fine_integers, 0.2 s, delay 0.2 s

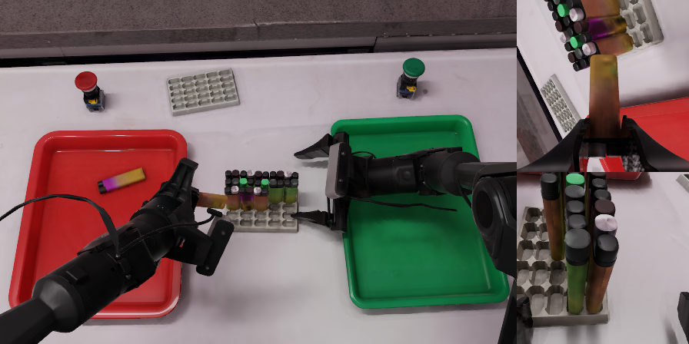R 373 -90 27, 19 83 -52, 98 -14 12, 100. L 312 82 135, 61 -25 -75, -63 42 -65, 22. Camera -2 0 871, 43 -2 -90, -6 -100 0
37336,-9020,2708,-17177,-15891,-10829,9958,31188,8220,13504,-12722,22536,-7671,2181

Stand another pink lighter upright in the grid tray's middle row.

37241,-9407,2208,-17340,-16008,-10637,9980,31335,3064,15699,-8322,23580,-6161,1118
